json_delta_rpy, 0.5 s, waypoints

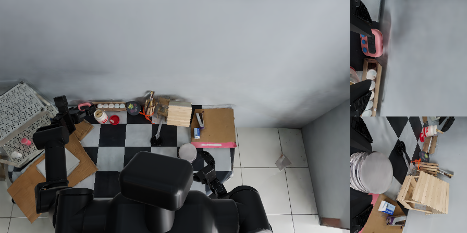R 271 -106 49, 76 53 -39, 57 -82 0, 82. L 525 440 86, 70 -14 -70, 3 -97 22, 82. Camera 41 -38 1322, 33 1 -95, 0 -100 -1

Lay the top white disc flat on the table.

{"right": {"position": {"x": 7.9, "y": 5.6, "z": -2.1}, "rotation": {"roll": -0.1, "pitch": 0.0, "yaw": 0.1}}, "left": {"position": {"x": 0.0, "y": 0.2, "z": -0.2}, "rotation": {"roll": 0.0, "pitch": 0.1, "yaw": 0.0}}}
